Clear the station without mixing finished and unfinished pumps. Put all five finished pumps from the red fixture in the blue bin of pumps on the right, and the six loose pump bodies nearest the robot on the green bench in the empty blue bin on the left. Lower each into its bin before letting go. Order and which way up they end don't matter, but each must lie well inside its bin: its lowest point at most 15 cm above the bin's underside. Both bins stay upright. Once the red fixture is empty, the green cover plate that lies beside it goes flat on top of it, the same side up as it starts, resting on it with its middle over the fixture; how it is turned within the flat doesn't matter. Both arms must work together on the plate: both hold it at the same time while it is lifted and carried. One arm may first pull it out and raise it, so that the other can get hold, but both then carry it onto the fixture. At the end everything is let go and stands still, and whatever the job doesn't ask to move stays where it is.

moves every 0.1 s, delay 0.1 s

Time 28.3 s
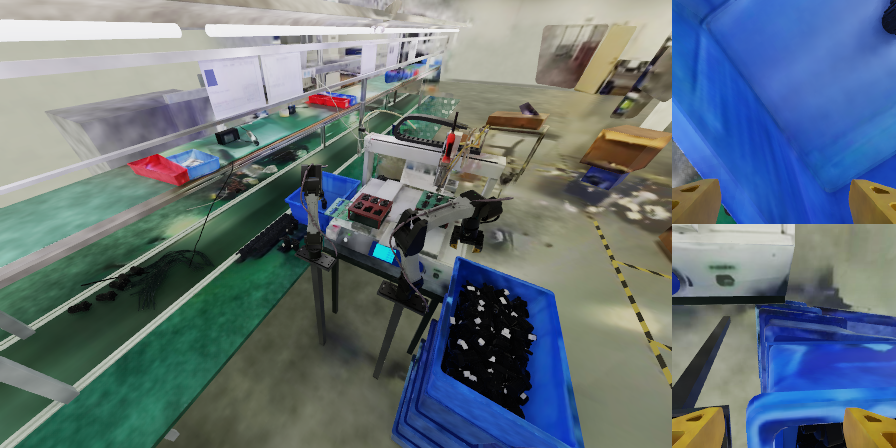C540 R629672414524597510586484452053 L464712554482594529588502547057

R483495542510504499500 L484486482505492500500
R480496542509503500500 L484486482505492500500
R478496540509503500500 L484487483505492501500
R478496539509503499500 L484487483505492501500
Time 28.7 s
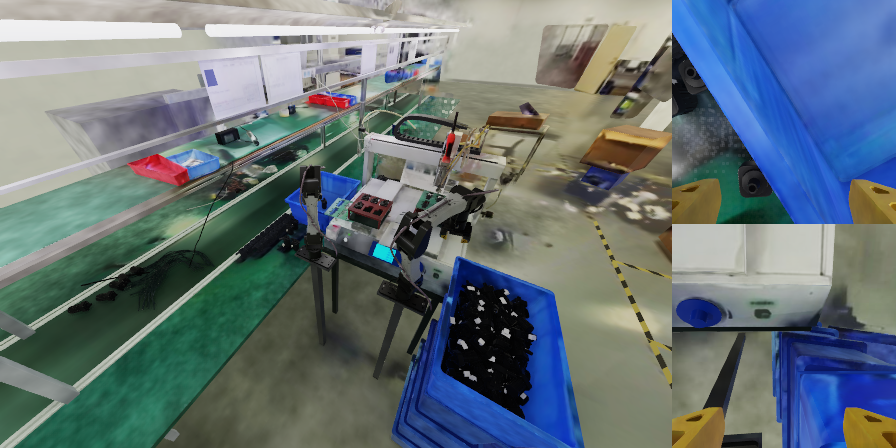C540 R622672428523596517588488454053 L461711547481594528585502553057

R477496537508503499500 L484489482505492501500
R475496535508503499500 L484490482505491501500
R475496534507503499500 L485490481505492501500
R475497532506503499500 L485492482504492501500
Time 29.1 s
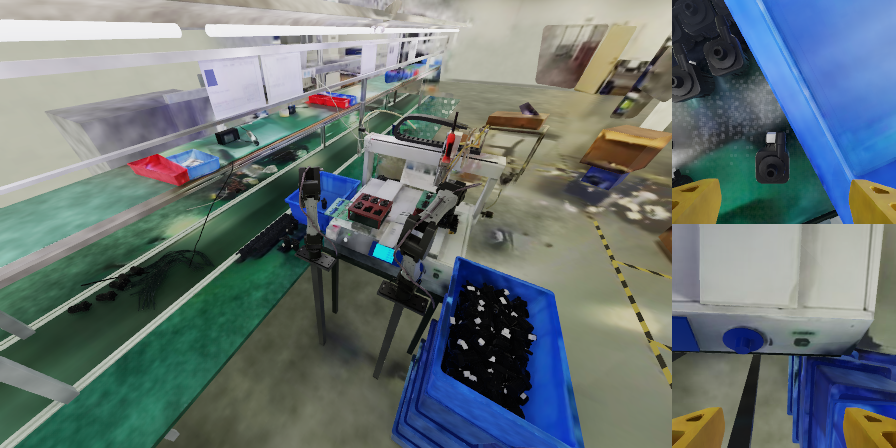C540 R614672441521595525590492456053 L458711541479594527581502558057

R474497531506503499500 L484493482504492501500
R475499531505502499500 L485494482504492501500
R474501531505502500500 L485495481504493501500
R473501530504502500500 L485496482505493501500
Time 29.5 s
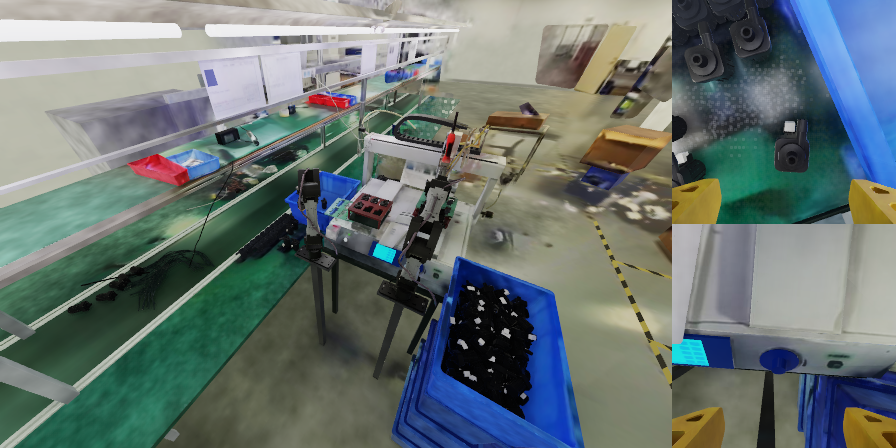C540 R604672452520593530591493460053 L455712534477594525578502563057

R472500530504502499500 L485497482505493502500
R471499530505501499500 L486499482504493502500
R472497530505501498500 L486499482503494501500
R472496529506501498500 L486500483503494501500
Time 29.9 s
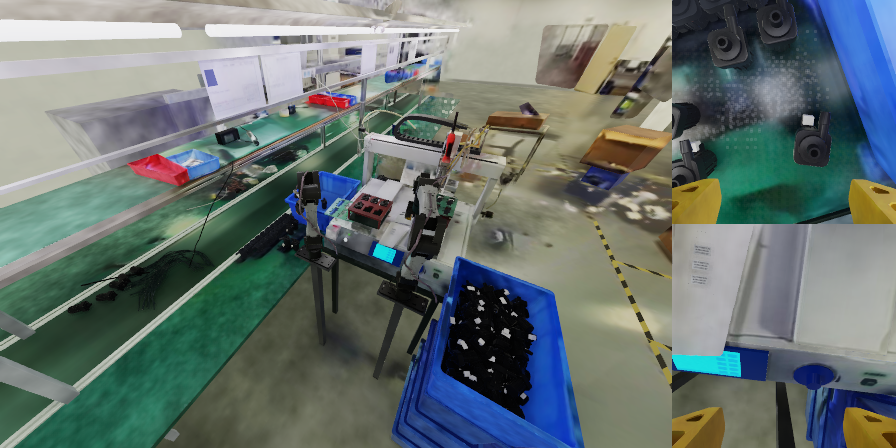C540 R594674460518593532593495464053 L453714529475594525575502567057

R472494531506501498500 L487501483504494501500
R471491533507501498500 L488502483504495501500
R471489534508500499500 L488503483504495501500
R471489534508500499500 L488503484503495501500
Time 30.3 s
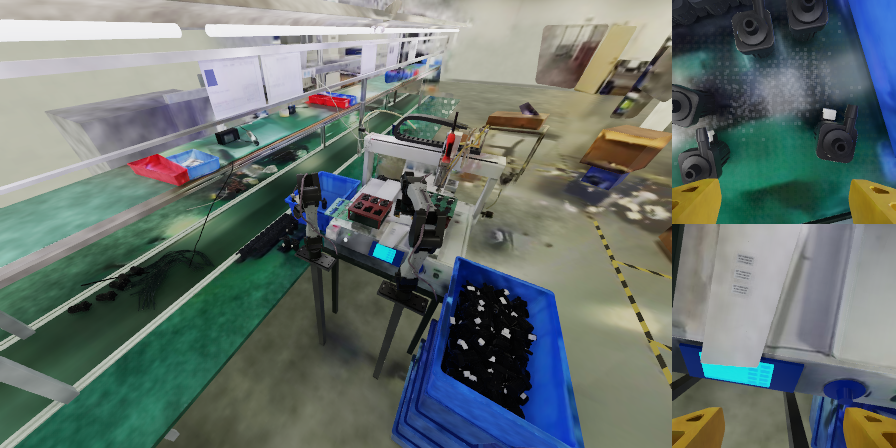C540 R582677471517592535595495468053 L450717522474593524571501571057

R470489534508500499500 L488504483503495501500
R469489534508499499500 L488504484503495501500
R469489534508499499500 L488504483503496501500
R469489534508499499500 L489504484503496501500
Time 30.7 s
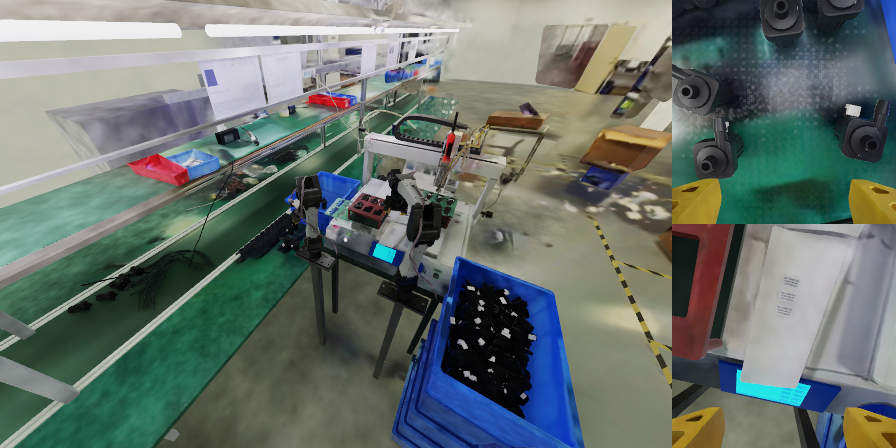C540 R573677479515591538596495472053 L448720517473594523567501574057

R468489534508499499500 L489505484503496501500
R468490534508499500500 L490505484503497501500
R468490535508499500500 L490506483503497501500
R468489535508498500500 L490505484503498501500
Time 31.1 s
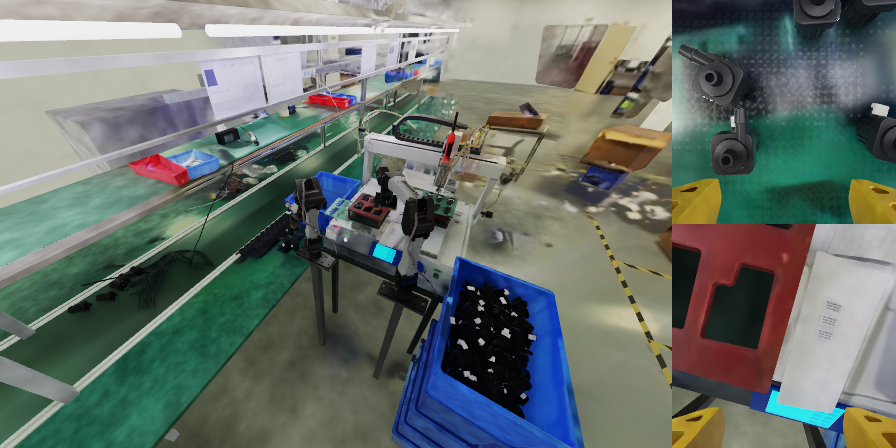C540 R561678490513590542597496477053 L445724510471593522563501578057

R466490534508498500500 L490507485502498501500
R466490534508498500500 L491508486
R466490534508498500500 L492509486502499501500
R467494535508498500500 L493510487
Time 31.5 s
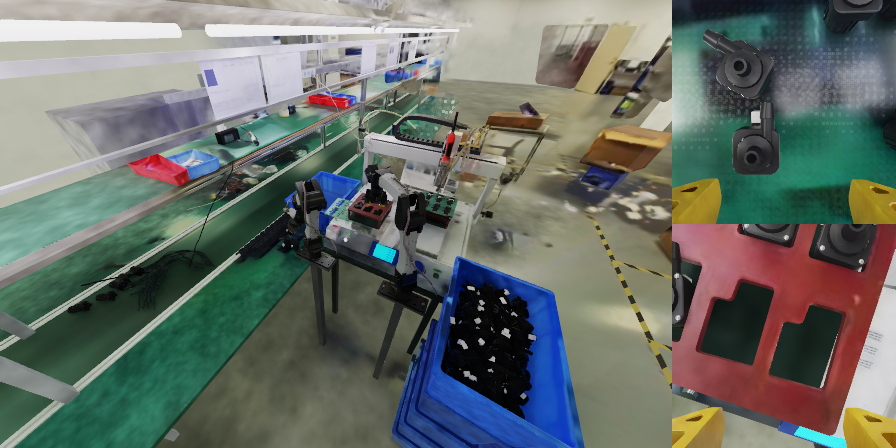C540 R550679500511589545598497482053 L442728504470593521560502580057

R468497535507499500500 L494511489503499500500
R470499533506499500500 L495512490
R479497524506500500500 L496508493
R483497520505501500500 L498509495
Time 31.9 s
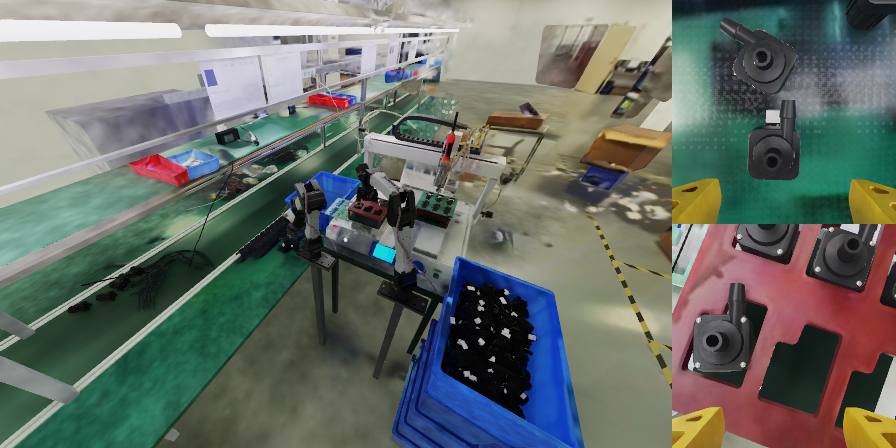C540 R541682508509588547599498485053 L441732501469592522558500582057

R486495520506502501500 L499509497
R486497520506502500500 L499511497
R486499516504502500500 L499510496
R487497515504501500500 L499508497
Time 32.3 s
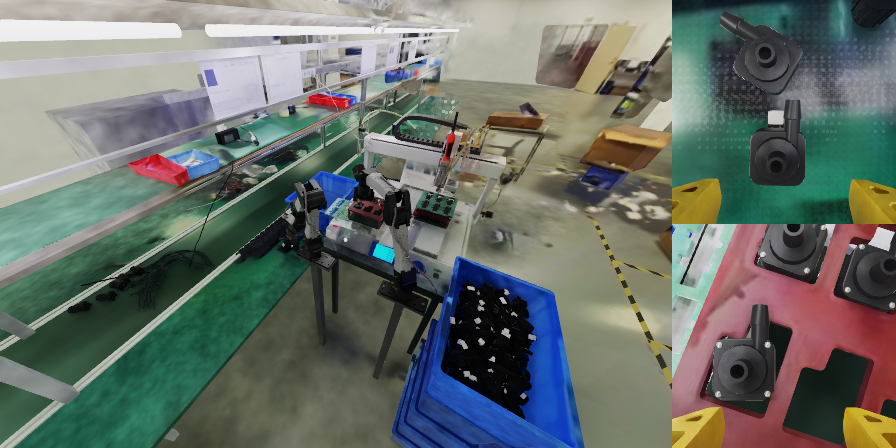C540 R538685514509587548599498486053 L440735501469592522558500581057

R489495513505501500500 L500507497
R491495511504501500500 L500506498500500500500
R490494511504501500500 L499506498
R490494511504501500500 L499506498
